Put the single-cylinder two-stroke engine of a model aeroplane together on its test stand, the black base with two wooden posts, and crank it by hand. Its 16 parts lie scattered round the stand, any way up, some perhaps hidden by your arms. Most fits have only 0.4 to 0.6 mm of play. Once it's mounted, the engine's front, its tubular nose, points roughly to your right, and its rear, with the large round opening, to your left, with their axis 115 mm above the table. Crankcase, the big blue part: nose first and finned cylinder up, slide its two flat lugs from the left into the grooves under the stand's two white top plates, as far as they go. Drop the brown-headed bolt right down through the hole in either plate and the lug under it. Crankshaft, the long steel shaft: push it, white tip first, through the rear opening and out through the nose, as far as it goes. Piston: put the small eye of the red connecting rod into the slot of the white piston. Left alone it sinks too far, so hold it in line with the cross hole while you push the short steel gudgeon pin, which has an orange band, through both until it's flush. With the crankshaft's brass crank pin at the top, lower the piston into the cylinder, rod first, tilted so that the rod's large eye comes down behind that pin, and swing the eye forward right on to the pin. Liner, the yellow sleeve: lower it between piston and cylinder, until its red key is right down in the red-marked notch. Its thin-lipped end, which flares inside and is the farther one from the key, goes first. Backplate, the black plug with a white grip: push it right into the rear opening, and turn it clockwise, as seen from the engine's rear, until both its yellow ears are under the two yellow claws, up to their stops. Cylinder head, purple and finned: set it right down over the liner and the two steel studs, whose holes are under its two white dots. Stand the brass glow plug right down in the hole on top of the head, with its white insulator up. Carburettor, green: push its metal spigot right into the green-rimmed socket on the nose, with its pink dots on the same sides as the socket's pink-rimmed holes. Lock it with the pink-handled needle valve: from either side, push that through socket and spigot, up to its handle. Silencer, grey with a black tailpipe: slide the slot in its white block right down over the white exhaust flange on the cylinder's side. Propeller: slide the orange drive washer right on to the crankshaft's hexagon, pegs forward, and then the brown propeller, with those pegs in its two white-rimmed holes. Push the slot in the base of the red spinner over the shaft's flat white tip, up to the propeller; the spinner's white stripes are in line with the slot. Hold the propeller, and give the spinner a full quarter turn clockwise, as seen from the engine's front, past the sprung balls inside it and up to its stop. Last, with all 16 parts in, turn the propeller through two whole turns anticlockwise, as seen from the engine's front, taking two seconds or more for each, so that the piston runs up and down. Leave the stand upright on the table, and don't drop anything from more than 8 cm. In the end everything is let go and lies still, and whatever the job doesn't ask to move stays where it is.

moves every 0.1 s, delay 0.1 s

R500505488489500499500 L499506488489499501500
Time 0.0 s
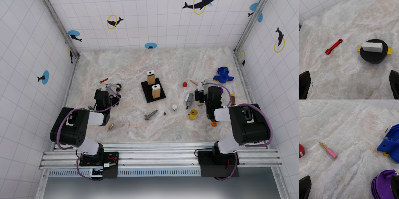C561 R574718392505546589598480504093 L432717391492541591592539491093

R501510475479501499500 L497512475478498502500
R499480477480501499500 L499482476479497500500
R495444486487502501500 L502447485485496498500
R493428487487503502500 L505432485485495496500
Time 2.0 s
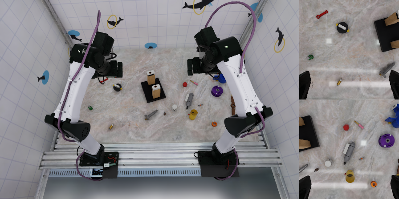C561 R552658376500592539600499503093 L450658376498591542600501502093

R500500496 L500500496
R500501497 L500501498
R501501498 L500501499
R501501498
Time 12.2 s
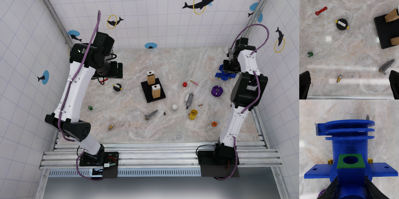C561 R610715416505597525599499487026 L450658374499591541600501502093

R498490501
R499489503
R499489504
R499489504
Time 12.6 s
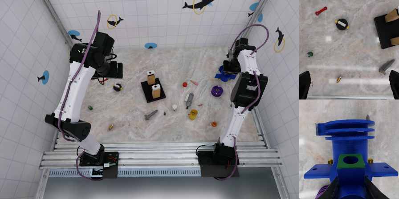C561 R610715415504597523599499487026 L450658374499591541600501502093

R499491504
R498494502
R499495501
R499495501
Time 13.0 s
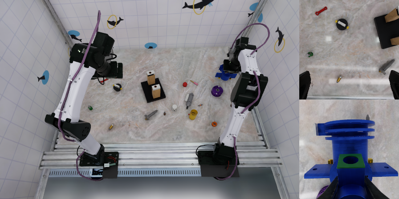C561 R610714416505597525599499487026 L450658374499591541600501502093

R499496501
R499496501
R499496501
R499496501
R499496501
R500496501
R500496501
R499497500
R499497500
R499497500
R500498500
R500498500
R500498500
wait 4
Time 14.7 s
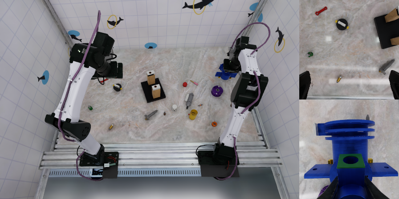C561 R610713416505597526599499487026 L450658374499591541600501502093

hold
R488493491497493504490 L512497518510497498500
R476484482495486507490 L523494537519494497500
R463464476497477510490 L540500546526492496500
R454446474501472511490 L547503549530490495500
R447432476508466511490 L555510542533488493500
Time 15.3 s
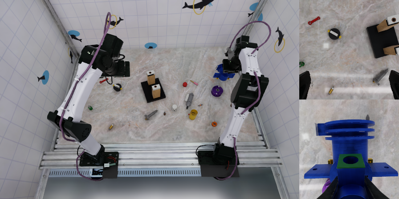C561 R604708412496597523600505498026 L460662381500587549600499501093

R442427477512463512490 L559507536536486489500
R432442475514457513490 L562503523539484483500
R424458474515453515490 L562497515541483477500
R416482467514450517490 L557495499542482471500
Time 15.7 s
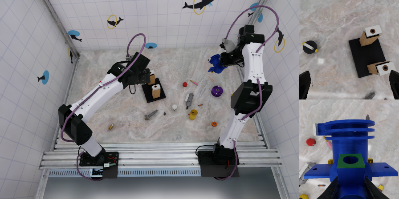C561 R588683407478591534594510534026 L481678385501575566600496504093

R411499461512448518490 L553494489541482466500
R414508460516448519490 L541496474538483461500
R418506466522450520490 L533497465535484458500
R426511474527455521490 L523493465531485455495
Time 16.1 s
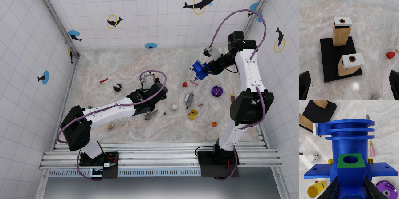C561 R562681392450583525565516575026 L499691374509553584597475505093

R430516482529459522490 L520488470528486453495
R434535487526463522490 L521493481523487456490
R437550489523466522490 L524505488518488462492
R445560479516471521490 L519517494512490473491
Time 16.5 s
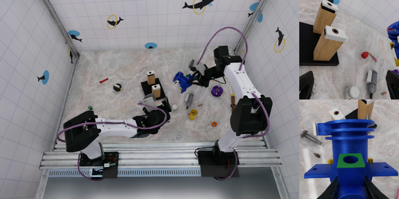C561 R542689382429569517529506596026 L507697362519529594583444500083

R452561470511475520490 L511519495508491482495
R464549468506480518490 L502504499506492486500
R473539470502485516490 L498493502505493489500
R482522483501490513490 L495491503504494492500
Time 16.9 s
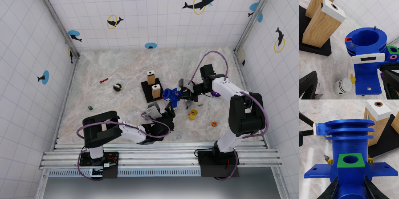C561 R530707371420559505506500600026 L513705359520521596574433500077

R488514491499493511490 L494494503503494495500
R491509495498495509490 L494496502503495497500
R493509494496496508490 L494498502503495498500
R494511492494496508490 L495499502502496499500
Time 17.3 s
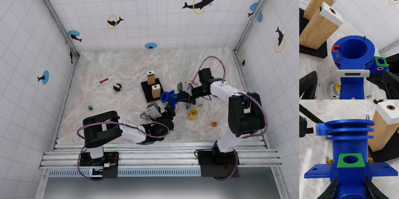C561 R528709370417556504502495600026 L512703359519518596570428500077

R494511491493496508490 L496501501
R495511491493497507490 L498501500
R496507492495498505490
R497500496497499504490
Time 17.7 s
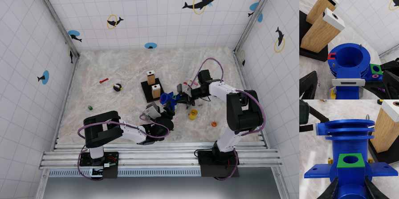C561 R527712368415553500499499600026 L511703360516517597569428501077

R498497499 L501502499
hold
hold
hold
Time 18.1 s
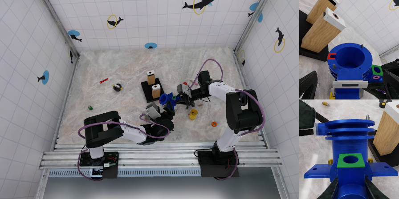C561 R526712367413550498498501600026 L511703360516517597569428501077

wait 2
L502501508
L503502514
L504502517500501501500
L506499519
L508495518
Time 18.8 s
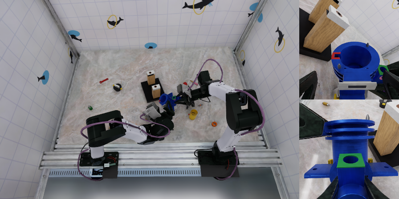C561 R526712367413550498498501600026 L511706361515518597571430502077

L510493516
L510492515
L509492514
L508493515
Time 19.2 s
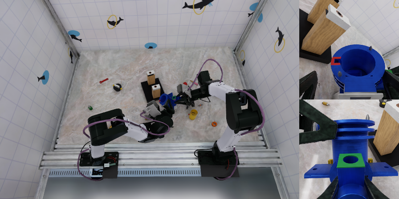C561 R526712367413550498499501600026 L511707364515518597571430502077

L508494515
L507494514
L507493512
L506493510
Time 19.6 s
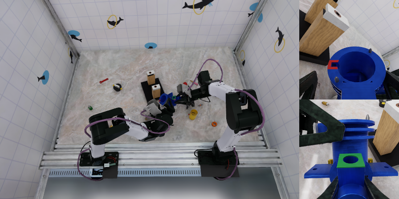C561 R526712368413550499499501600026 L512707366516517597570429501077

L506493509
L506494508
L506494508
L505494506
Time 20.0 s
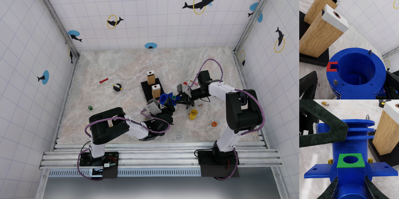C561 R526712368413550499499501600026 L512706367516517597570429501077

L505496503
L503498500
L502498500
hold
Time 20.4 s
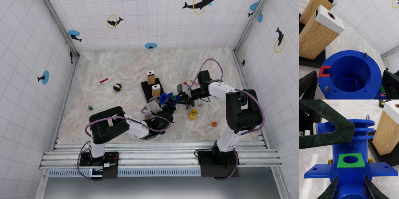C561 R526712368413550499499501600026 L513705368517517597570429500077

hold
hold
L499499500500499500460
L499499500500499500460
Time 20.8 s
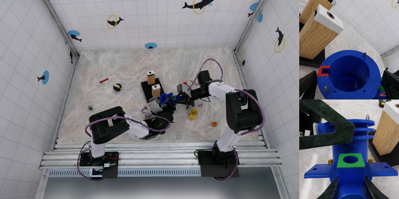C561 R526712368413550499499501600026 L513705368517517597571429500070

L500499500500499500460
L500499500500499500460
L500499500500499500460
hold
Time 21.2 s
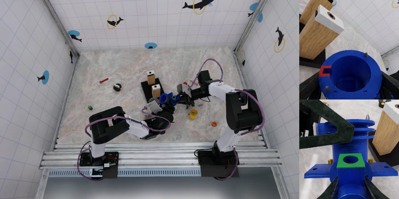C561 R526712368413550499499501600026 L513705368517517597571429500064

hold
hold
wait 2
R500500499501500499514
R500500499501500499511
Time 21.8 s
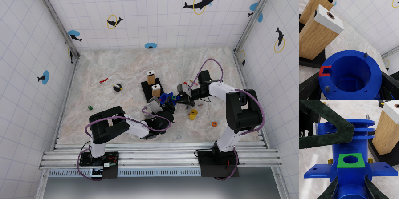C561 R526712368413550499499501600026 L513705368517517597571429501064

R500500499501500500510
R501502500 L500496500501500497490
R501502500 L501492500502500495490
R501503500 L501492500502500495490
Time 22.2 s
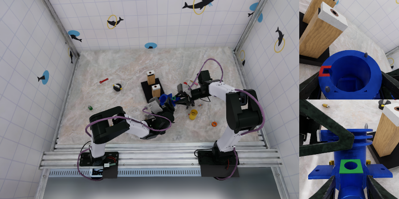C561 R526711368413549498499501600036 L513707368516520597574433502064

R501503499 L501492500502500495490
R501503499 L501492500502500495490
R501503499 L501494500501500496490
R501503499 L500495500
R501504499 L499497500
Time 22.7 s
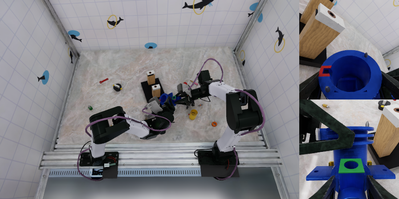C561 R526711368413549499499500600036 L513706368516518597572430501064

R502504498 L499498500
R502504499 L499498500
R501503499
hold
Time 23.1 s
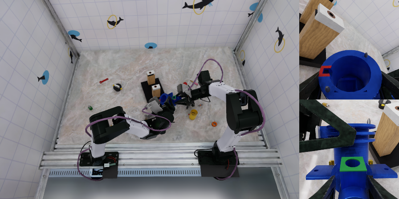C561 R526711368413549499499500600036 L513706368516518597571430501064

hold
hold
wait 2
R507497498498500500500
R512495496498499499500
